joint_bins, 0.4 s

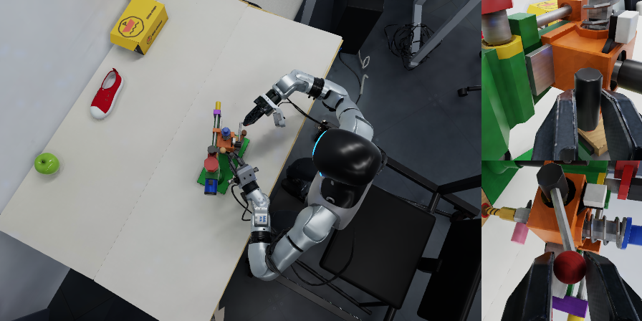R joints -41 -48 10 3 -19 -49 42, 311 -58 176, 34 88 -33, 12 30 95, 17. L joints -31 66 -54 -35 -49 -6 34, 302 57 147, 85 -53 -7, -53 -85 -4, 15. Camera 156 274 1159, 11 -21 -97, -88 -47 0

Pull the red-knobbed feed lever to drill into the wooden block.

130 128 128 126 128 130 127 47 128 129 128 128 128 128 128 39
